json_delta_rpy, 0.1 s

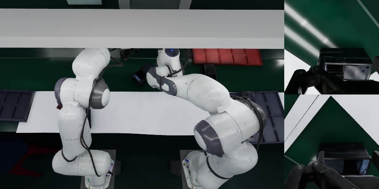R 524 -55 168, 13 12 -99, -69 73 0, 85. L 669 109 164, -12 -11 -99, 69 -73 0, 86. Camera 2 39 1184, 36 0 -93, 1 -100 0

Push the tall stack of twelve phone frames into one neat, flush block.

{"done": true}
